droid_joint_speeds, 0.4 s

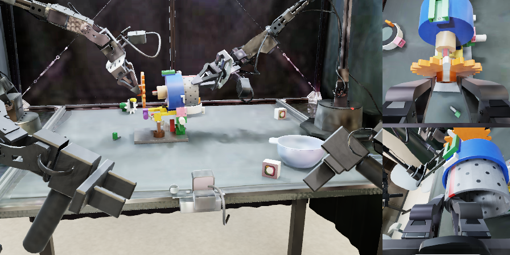R joints -28 3 41 -81 -54 -82, 39 -38 171, -46 82 -33, 69 10 -72, 4. L joints 5 -23 45 11 33 -3, 58 135 153, 16 -58 -80, -99 -6 -16, 30. Camera -1022 106 369, 95 -11 -30, -12 -99 0

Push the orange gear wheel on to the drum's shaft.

[0.01, 0.01, -0.03, 0.00, 0.01, 0.02, 1.00, 0.00, 0.00, 0.00, 0.00, 0.00, 0.00, 1.00]
